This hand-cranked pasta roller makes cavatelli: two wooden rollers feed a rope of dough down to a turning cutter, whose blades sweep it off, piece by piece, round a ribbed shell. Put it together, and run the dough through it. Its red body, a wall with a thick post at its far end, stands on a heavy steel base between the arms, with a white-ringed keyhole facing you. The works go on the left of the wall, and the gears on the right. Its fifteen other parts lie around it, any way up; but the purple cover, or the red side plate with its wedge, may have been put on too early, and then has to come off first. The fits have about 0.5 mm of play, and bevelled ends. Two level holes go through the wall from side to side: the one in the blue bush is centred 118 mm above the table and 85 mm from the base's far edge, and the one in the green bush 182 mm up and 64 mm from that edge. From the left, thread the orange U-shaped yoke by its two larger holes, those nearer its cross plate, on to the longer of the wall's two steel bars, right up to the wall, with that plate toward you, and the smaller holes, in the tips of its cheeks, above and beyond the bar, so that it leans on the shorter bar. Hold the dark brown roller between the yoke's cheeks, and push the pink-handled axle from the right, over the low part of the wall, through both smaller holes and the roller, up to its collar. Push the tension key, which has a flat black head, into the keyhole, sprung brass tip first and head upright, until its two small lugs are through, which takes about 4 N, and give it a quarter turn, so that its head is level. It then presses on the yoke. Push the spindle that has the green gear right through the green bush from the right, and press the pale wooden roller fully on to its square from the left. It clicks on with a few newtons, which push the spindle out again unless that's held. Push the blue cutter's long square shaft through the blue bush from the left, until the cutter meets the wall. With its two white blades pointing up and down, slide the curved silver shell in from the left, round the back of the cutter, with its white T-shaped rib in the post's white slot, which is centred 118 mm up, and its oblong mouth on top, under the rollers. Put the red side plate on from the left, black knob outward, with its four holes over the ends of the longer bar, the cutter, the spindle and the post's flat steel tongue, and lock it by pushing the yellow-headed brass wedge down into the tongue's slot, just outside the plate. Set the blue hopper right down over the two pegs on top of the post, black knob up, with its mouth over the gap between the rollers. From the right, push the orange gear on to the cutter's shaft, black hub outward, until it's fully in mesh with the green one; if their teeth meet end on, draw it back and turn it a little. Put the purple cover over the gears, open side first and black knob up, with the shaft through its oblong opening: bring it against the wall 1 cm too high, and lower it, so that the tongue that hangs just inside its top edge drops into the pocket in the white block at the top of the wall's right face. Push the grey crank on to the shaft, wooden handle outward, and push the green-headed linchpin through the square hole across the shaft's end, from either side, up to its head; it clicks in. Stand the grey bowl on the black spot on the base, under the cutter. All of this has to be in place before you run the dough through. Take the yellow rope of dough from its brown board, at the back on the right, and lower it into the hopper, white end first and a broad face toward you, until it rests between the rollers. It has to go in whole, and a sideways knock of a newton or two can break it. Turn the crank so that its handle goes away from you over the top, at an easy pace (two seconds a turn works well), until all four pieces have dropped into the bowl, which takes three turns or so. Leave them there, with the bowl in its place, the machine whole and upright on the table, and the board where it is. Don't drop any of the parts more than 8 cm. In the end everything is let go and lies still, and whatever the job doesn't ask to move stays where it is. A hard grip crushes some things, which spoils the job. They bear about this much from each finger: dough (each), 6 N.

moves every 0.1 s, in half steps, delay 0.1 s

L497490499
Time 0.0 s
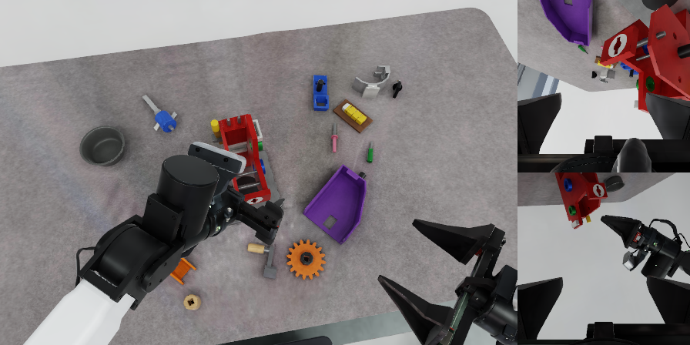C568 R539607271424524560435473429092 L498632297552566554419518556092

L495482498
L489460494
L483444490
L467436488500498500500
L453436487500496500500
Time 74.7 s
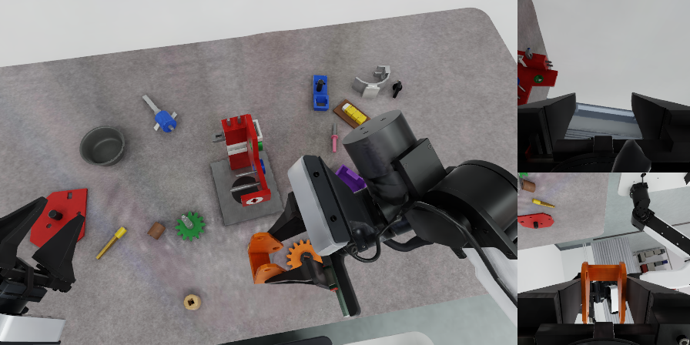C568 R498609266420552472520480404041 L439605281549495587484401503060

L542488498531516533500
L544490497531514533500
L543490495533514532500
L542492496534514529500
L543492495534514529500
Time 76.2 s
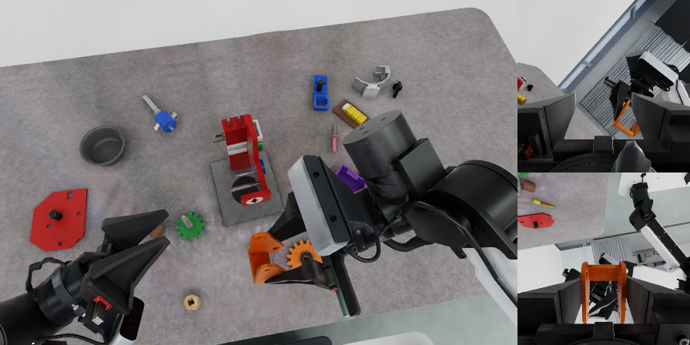C568 R498609266420552472520480404041 L471602276583480552528434430060

L549504473544514517500
L549504471542512513500
L541502472539510510500
L530500479532506509500
L525500481526504506500
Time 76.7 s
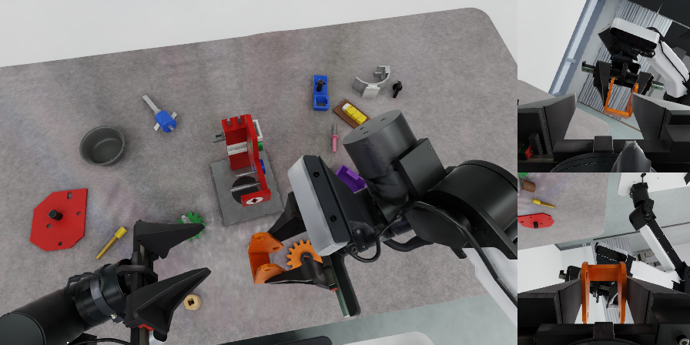C568 R498609266420552472520480404041 L482604270590476536525460412060

L521500483521504504500
L516500487519504503500
L514500488517502504500
L512500488516502502500
L508500492512502502500
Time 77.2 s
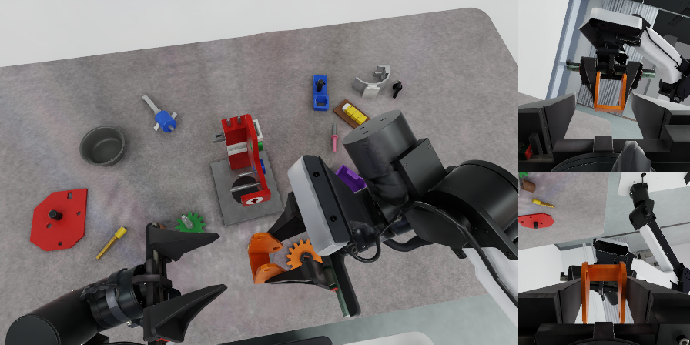C568 R498609266420552472520480404041 L487604266592475529522474406060

L508498492512502502500
L511500489512502502500
L511500489512502502500
L507500495509500501500
L504498498506500500500
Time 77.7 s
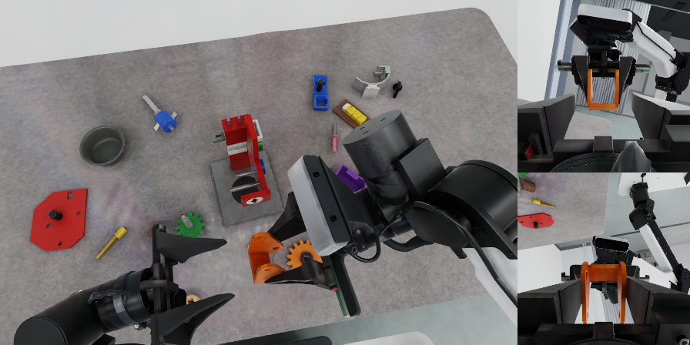C568 R498609266420552472520480404041 L489605265593474526521479404060

hold
hold
hold
hold
hold
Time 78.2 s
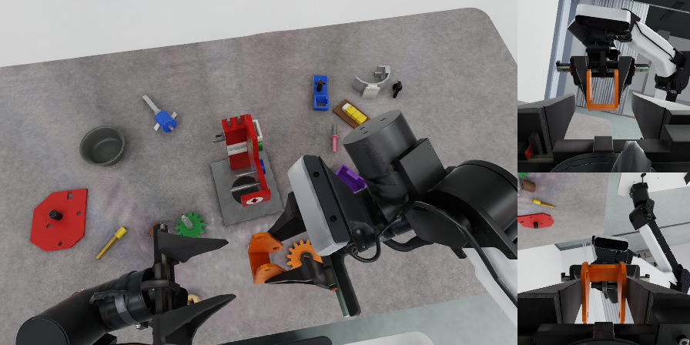C568 R498609266420552472520480404041 L489604265593474525520480404060

hold
hold
hold
L503498503
L510496504
L521490509
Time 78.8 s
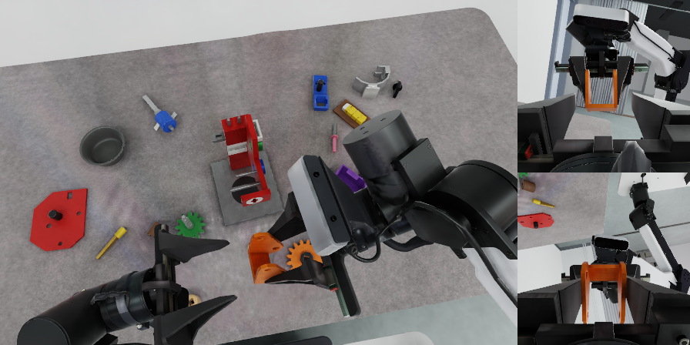C568 R498609266420552472520480404041 L490604265593473525520481404060

L527486513
L518490512
L515494511
L516492508
L516492508
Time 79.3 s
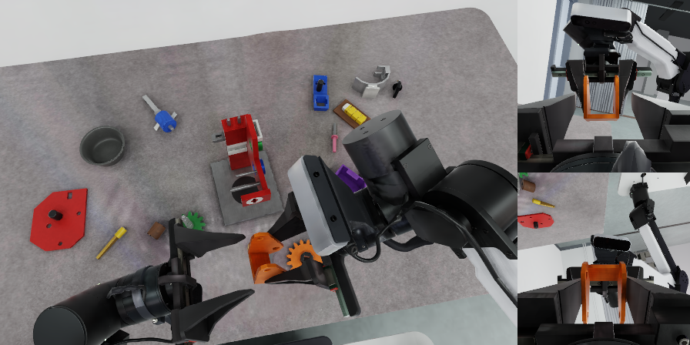C568 R498609266420552472520480404041 L495603266593473525520481404060

L511494506
L509494507
L511494506
L512494508
L509494507
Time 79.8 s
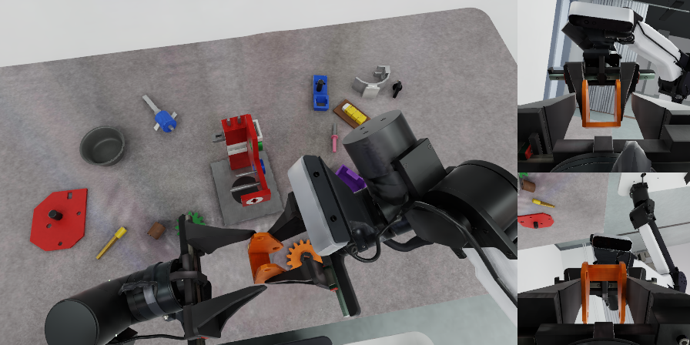C568 R498609266420552472520480404041 L498602267593473525520481404060

L509494505
L505494502
L502496504
L499496503
L499496503
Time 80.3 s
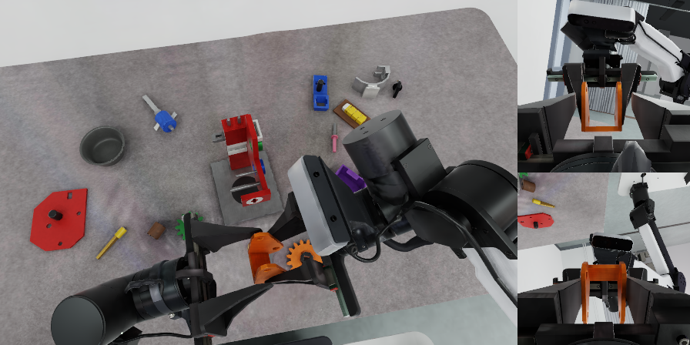C568 R498609266420552472520480404041 L499601268593474525520481404060

L499496503
L499496503
hold
L499500503500500500460
L499500503500502500460
L500500500500502500460
L501500497500502500460
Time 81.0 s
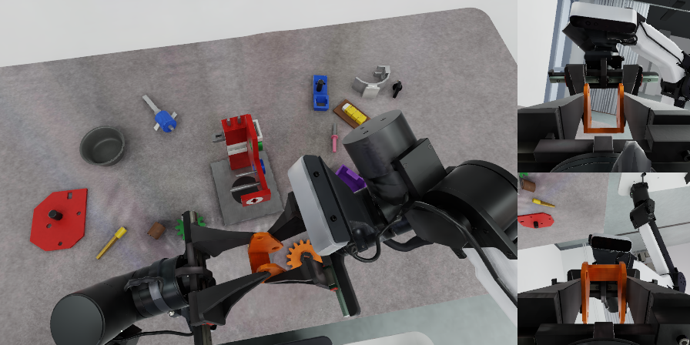C568 R498609266419552472520480404041 L499601268593473525521481404041

L501500497500502500460
L501500497500502500460
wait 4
R502500499500498500514
R502500499500498500514
R500500500500500500511
hold
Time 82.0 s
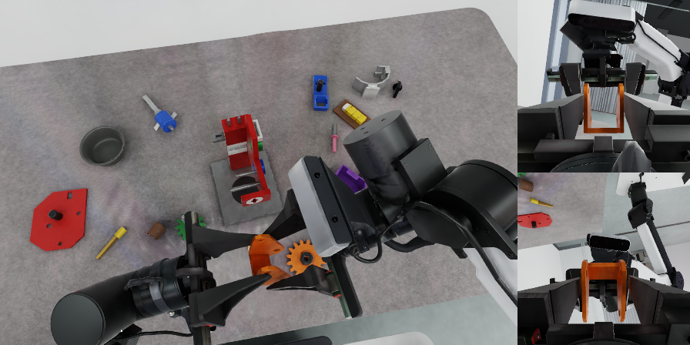C568 R498609265420552471521479404053 L499601268594474524519481404041

R500502504
hold
hold
R503500503
R506498504
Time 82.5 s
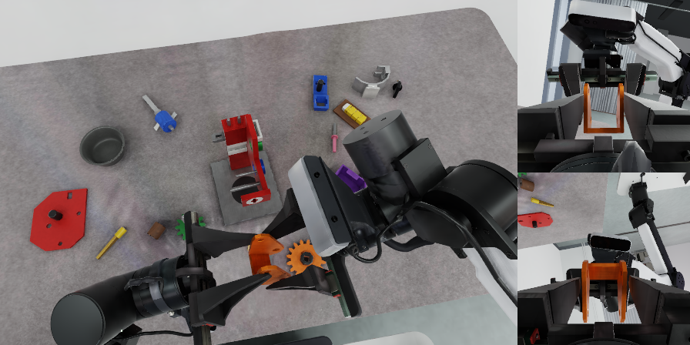C568 R498609266420552472521480404053 L499601268593474524520481404041

R515492505
R525486507
R534480508
R538476508
R532480504
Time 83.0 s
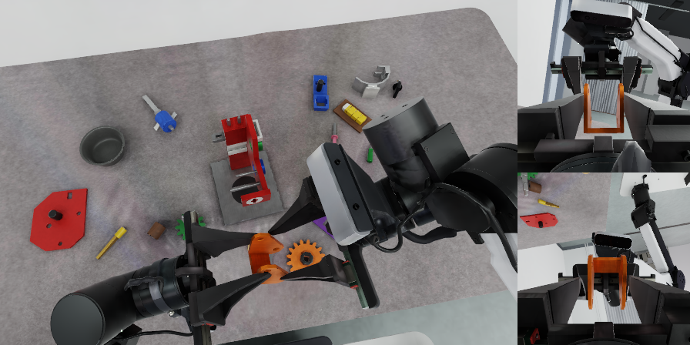C568 R503606268419553473519481404053 L499601268593474524520481404041

R523486499
R513492495
R504496494
R500498496
R500496496
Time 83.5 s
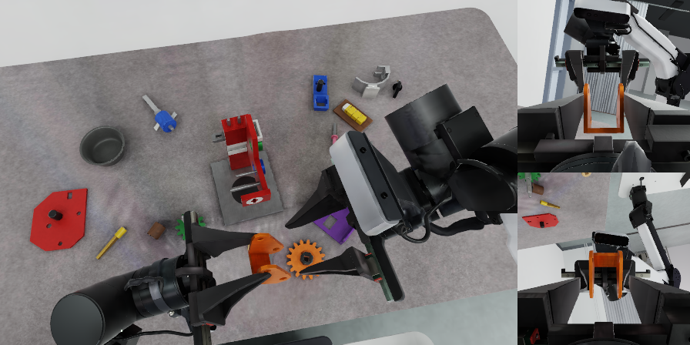C568 R507604269420553473519480404053 L499601268593474524520481404041

R500496496
R498498496
hold
hold
R506504504497504499500 L501500502497496499490
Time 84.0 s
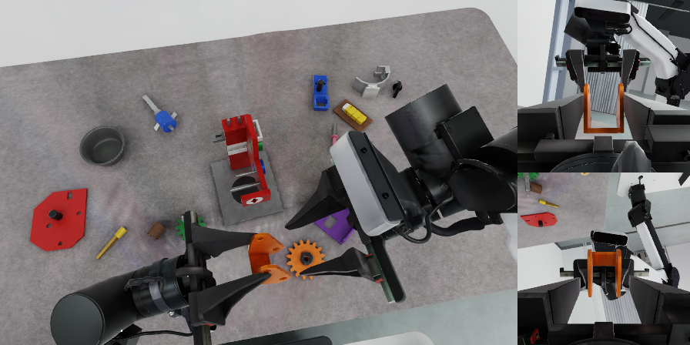C568 R507603269419552472520480404053 L499601268593474524520481404041

R510508509497510497500 L502502504493492499490
R521516519496522495500 L501510513482486499490
R531522528495530493500 L502518521474480500490
R536526535494538492500 L498526527468474502490
R539530538494542492500 L495530530467470503490
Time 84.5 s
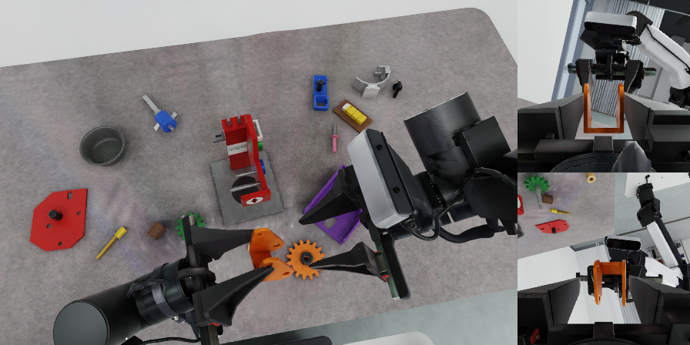C568 R512607272418553481506475403053 L499601270590475536529472408041

R540528540495544493500 L490536534467470505490
R541528541495544493500 L487538536468470507490
R543526541496544495500 L484536535469470509490
R545524540496546495500 L481532532470468510490
R545522542497546497500 L476534532472468511490
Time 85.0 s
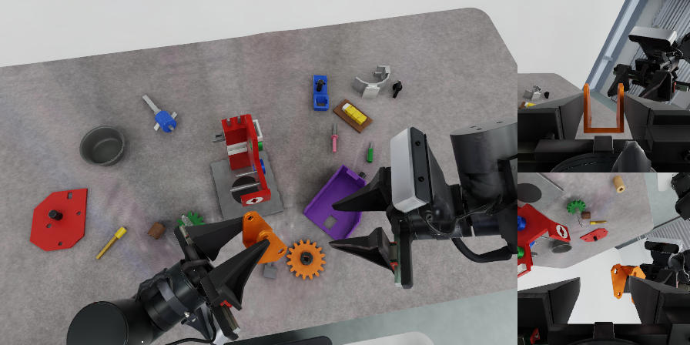C568 R523614280418557506473470409053 L496608277578491562551454428041

R546522544497546497500 L474536532473470513490
R549522545499546498500 L472538531474470515490
R549520545499546498500 L471538529474470515490
R551518546500546500500 L468540528475470517490
R553520545500546500500 L466538527475472519490
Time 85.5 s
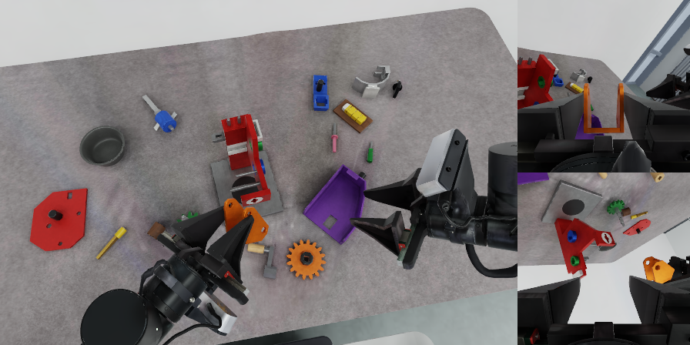C568 R535621289427559533440467427053 L489617285557516580575449457041

R558520545502546499500 L465538525476472521490
R560518546502546499500 L465538525476472521490
R560516545503544501500 L462540524479472522490
R558516541503542501500 L462540524479472522490
R545510531504534498500 L463540526480472524490
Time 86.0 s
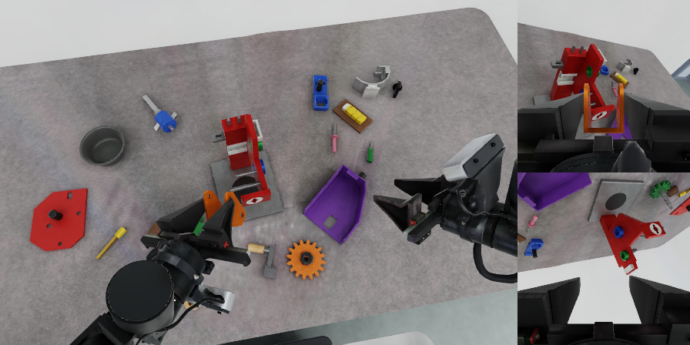C568 R547627297440560553421465450053 L481624291535536586589457482041

R533504523504524498500 L465540525480472524490
R520496516504514500500 L466544527478472526490
R511494511504508500500 L467546529479474528490
R505494507506504498500 L470552532481474527490
R504494505506504498500 L474552530483476527490
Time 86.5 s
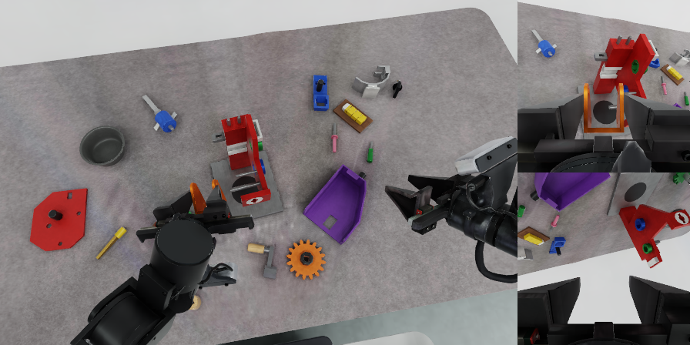C568 R552629300447560560415465460053 L474634298506554584597477508041

R505494507504504498500 L482536520488484518490
R505494507 L489532515489488515490
R504496505 L492530518491490515490
R503496503 L494534518491490515490
R501496502 L495528513492492512490
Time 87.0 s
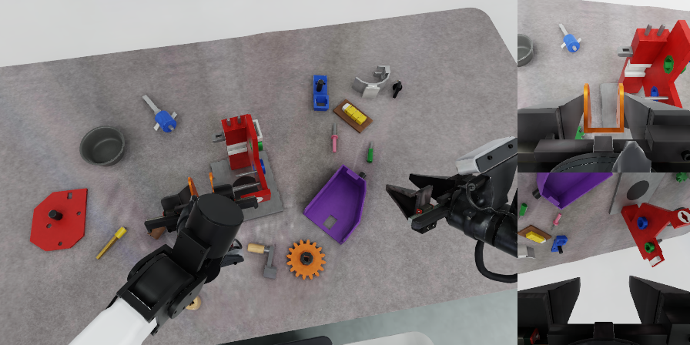C568 R553629300448560561415466461053 L471642304488561578597493521041

L502518510495494509490
L505516507496496506490
L509514505495498504490
L509514505495498504490
L506510504
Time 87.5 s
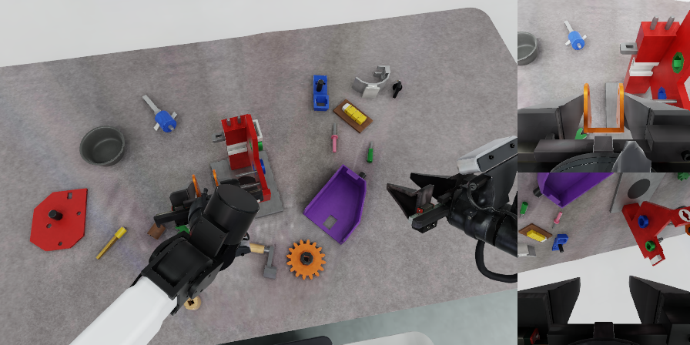C568 R553628300448559562415466461053 L472646307481562576597498525041

L507508501
L511506500
L508506499
L502506499
L499504498
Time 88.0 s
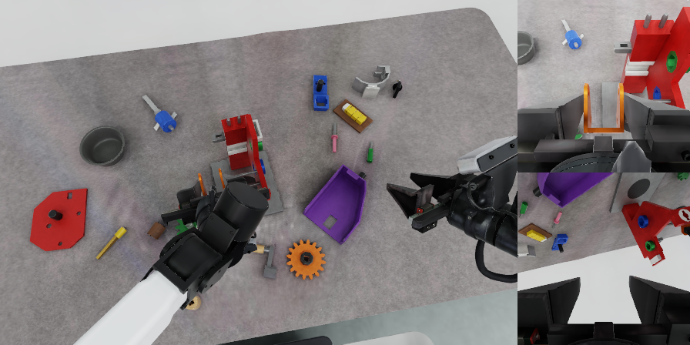C568 R553628300448559562415466461053 L474646308481563576597499525041

L499504498
L497506499
L499506498
L499504498
hold
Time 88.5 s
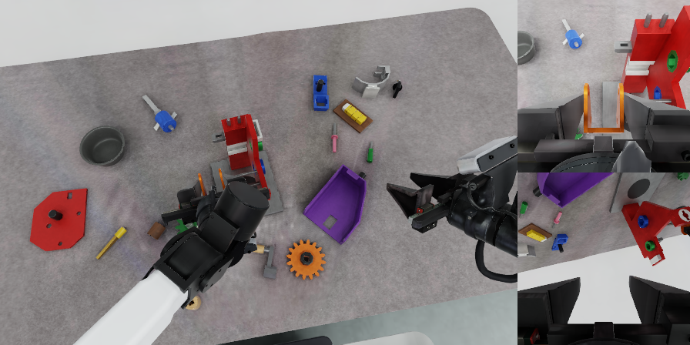C568 R553628300448559562415466461053 L474647307481563575597499525041

hold
hold
L504500500
L509500501
L512500502
L512500504
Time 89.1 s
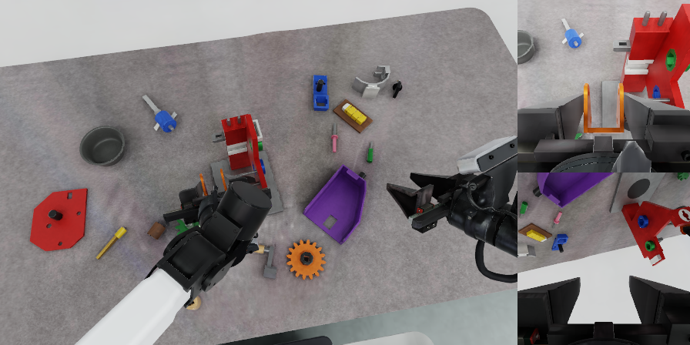C568 R553628300448559562415466461053 L475647308480563575597500525041

L512500504
L514500503
L513502501
L512504502
L506504500
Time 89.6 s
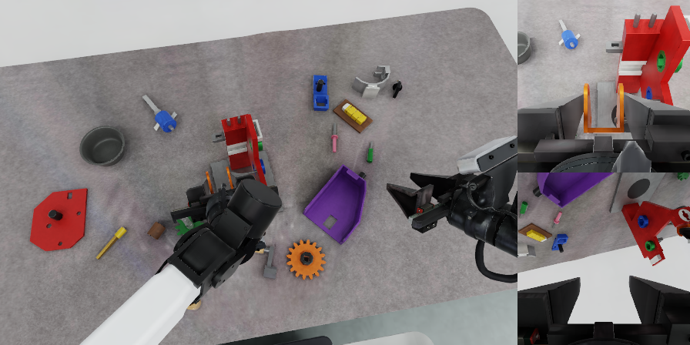C568 R553628300448559562415466461053 L478646308480563575597500526041

L502504499
hold
hold
L502504499
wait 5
L509502501
L514502503
L522500506
L525500507
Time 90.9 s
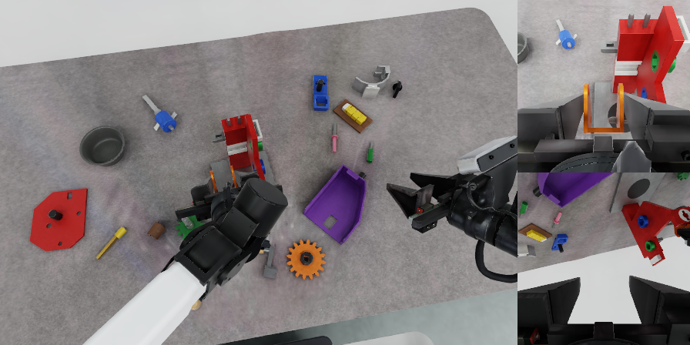C568 R553628300448559562415466461053 L480646309480563575597500525041

L519500503
L513500501
L514500503
L513500501
L512500502
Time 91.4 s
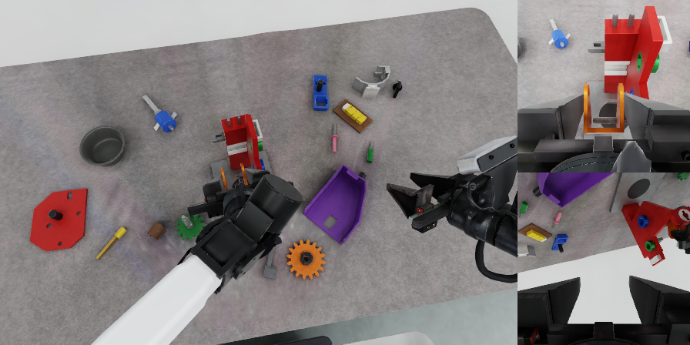C568 R553628300448559562415466461053 L484646310480563575597499526041

L513500501
L513500501
L510502502
L507500501
L504500500
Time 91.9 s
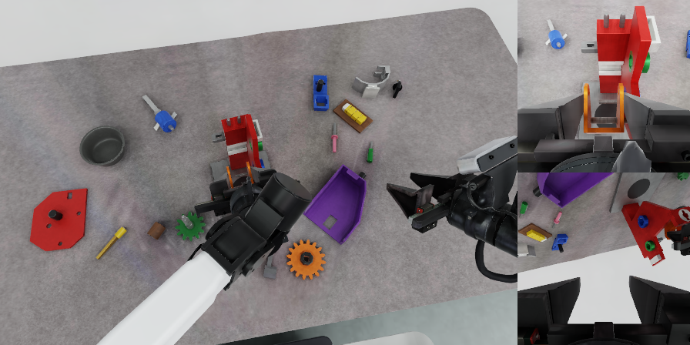C568 R553628300448559562415466461053 L487646311480563575597500526041

hold
hold
L507500501
L512500504
L510500502
L509500501
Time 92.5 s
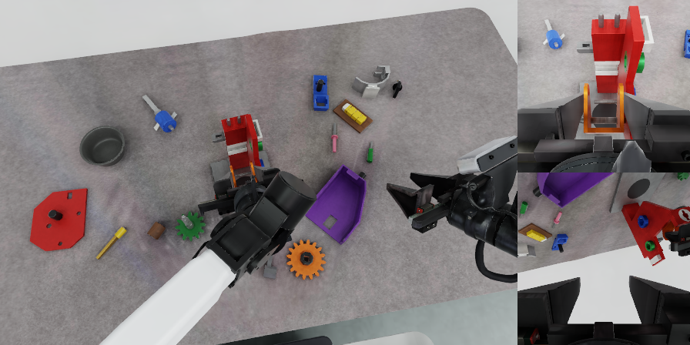C568 R553628300448559562415466461053 L488646311480563575597500525041

L512500502
L512500502
L507500501
L509500501502500499490
L509500501
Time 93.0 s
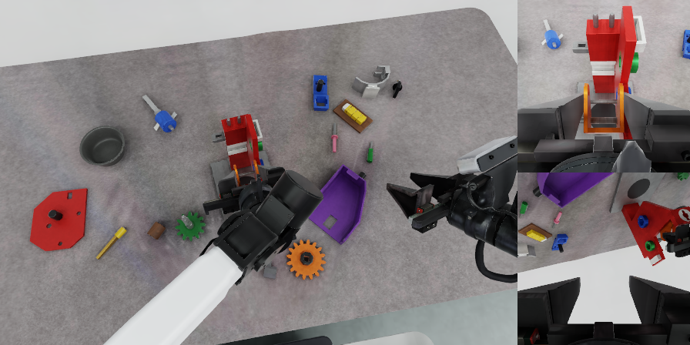C568 R553628300448559562415466461053 L490646312479563575597501526041

L507500501
L507500501
L507500501
L505500502
L505500502
L505500502
L505500502
L505500502
L505500502
L505500502
L503500503
L503500503
L503500503498500496490
L503500503496500495490
L504502505489502494490
L504504505486502493490
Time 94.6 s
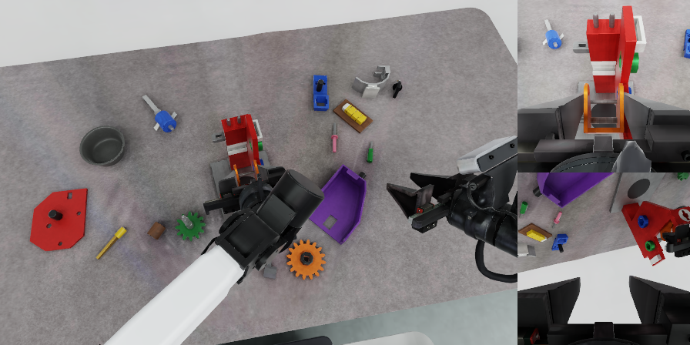C568 R553628300448559562415466461053 L490646312479565573597501526041

L502504504484500492490
L502506504482500492490
L500506504480500493490
L500506504482500492490
L499504503487502495490
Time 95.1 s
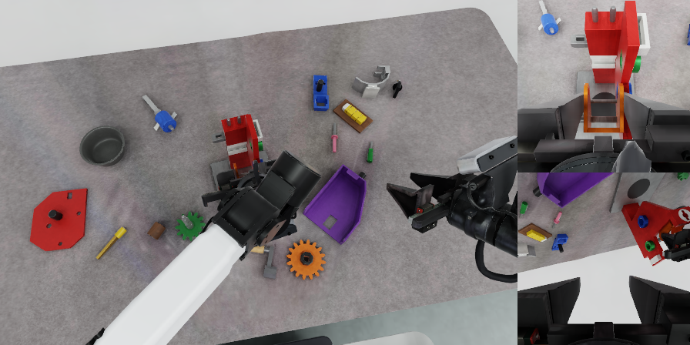C568 R553628300448559562415466461053 L490647313482575563596500527041

L498504505490502496490
L498504505493500499490
L498504505
L498504505
L498504505
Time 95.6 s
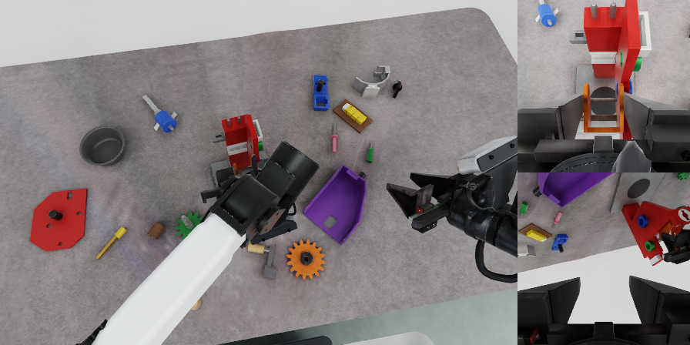C568 R553628300448559562415466461053 L490647313483578560596500526041

L498504505
L498504505
L498504505
L498504505
L498504505
L498504505
L498504505
L498504505
L498504505
L498504505499500498522
L498504505499500498522
L497504503500500500518
L484498494499500507500
L486496493499500507500
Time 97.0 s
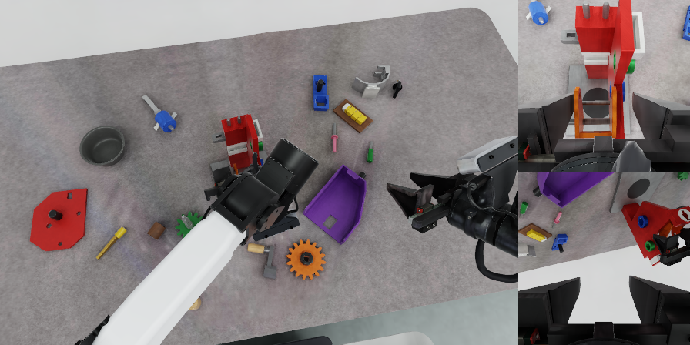C568 R553628300448559562415466461053 L491649314486579560597497526062

L490494496
L492496497
L497494497
L498492496
L502486488
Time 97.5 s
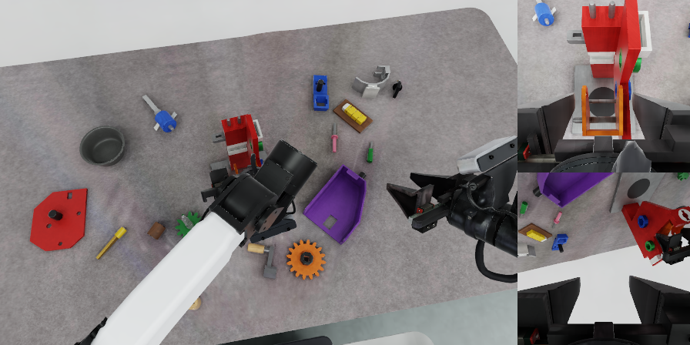C568 R553628300448559562415466461053 L490648313484579560597499526062

L504478483
L508470477
L508466473
L506472478
L504480483
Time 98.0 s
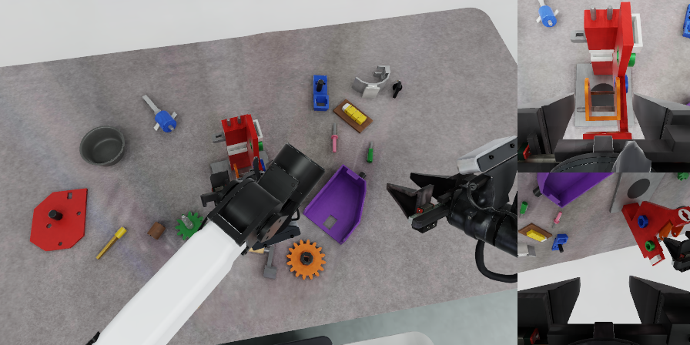C568 R553628300448559562415466461053 L491642309485578560597500525062

L501490491
L502496495
hold
hold
hold
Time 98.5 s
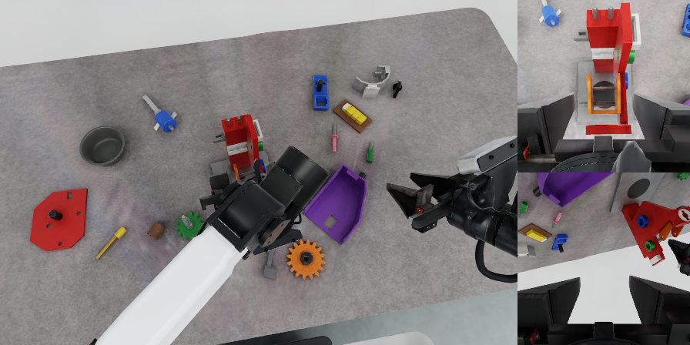C568 R553628300448559562415466461053 L491640308484578560597500525062

R507506512501504497500 L491494495500496496500
R512512523502508495500 L482492492501492491500
R523522545504514494500 L466490486499486483500
R529530559505516491500 L457490481497482477500
R526526552506514493500 L465490484498486479500
R524522553506516493495 L468492485500486478500
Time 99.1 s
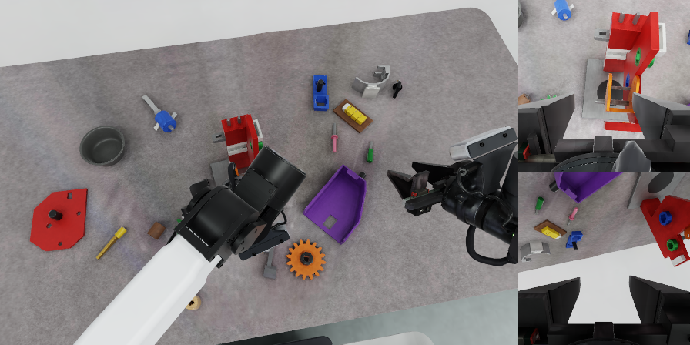C568 R557634310457561567410472468053 L483637304486580559593490535062

R527524560508516492495 L464496482500484478500
R529528564508516492500 L463494483499482477500
R527528565508516492494 L463492485499480477500
R528526567508518492495 L465496484498480475500
R527526565508518492500 L467496483499480477500
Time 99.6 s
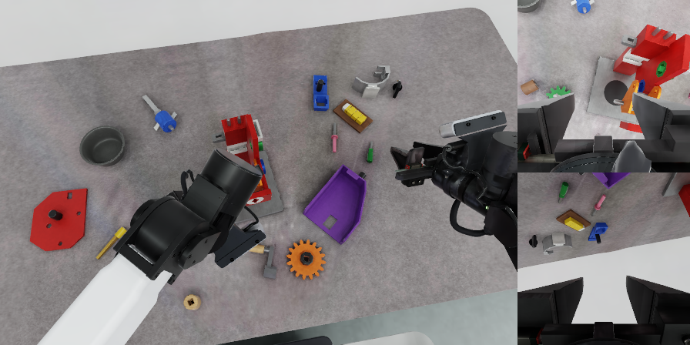C568 R563640322468560574405478477046 L474635300490582557585478547062

R529526564508516494494 L470496484501480476500
R528528567508516494494 L470496486501480476500
R524526564508516494500 L471496488499480477500
R527526565508518494495 L473498487499480477500
R528528567508518494495 L472500485499480477500
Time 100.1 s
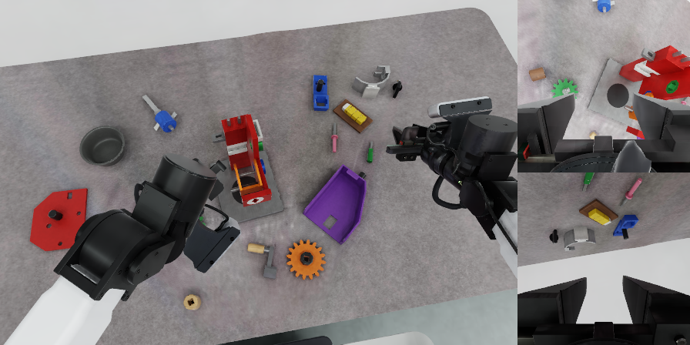C568 R569648339482557580402485489037 L464634295494583556570464562062

R526528563508518494500 L475498487502480478500
R525530561508518494495 L476496488502480478500
R523534562508518494500 L476498488501480476500
R524536557507516495500 L476498488501480476500
R524538557507516495500 L476498488501478476500
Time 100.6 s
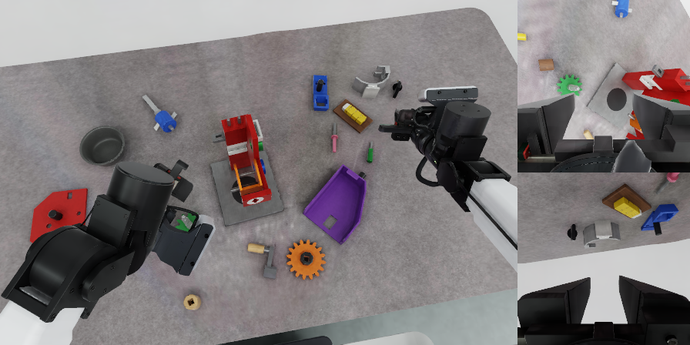C568 R575658353496554584401490502030 L456633292497583555552454572062

R525540559507518495500 L476498488502476473500
R521536545505516496500 L481498491502480478500
R514528533505512496500 L480498489501478476500
R511520528505510496500 L473500487501474471500
R507514517502506499500 L469498487502470469500
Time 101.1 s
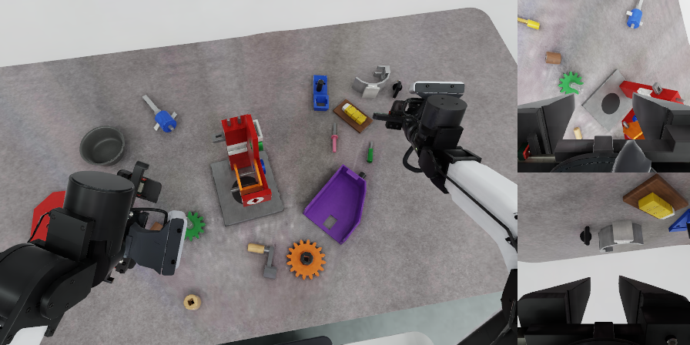C568 R579665363507551586401494512030 L449633288500583555529447580062

R505508507 L471496488503468466500
R503504503 L476498488503468466500
R503508501 L476498488504470468500
R502508499 L487498495502482478500
R500508500 L490496498502484480500
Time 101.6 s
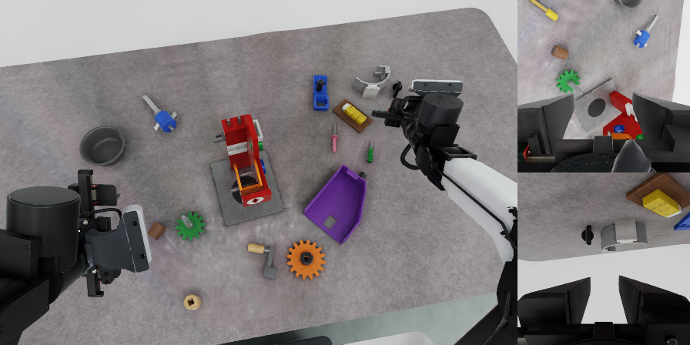C568 R579665364508551586401494513030 L442632285503582557500443582062

R500506500 L490496496502482480500
R502504499 L489498494502482480500
L495498498502488484500
L497498499503490486500
L495498498505488485500
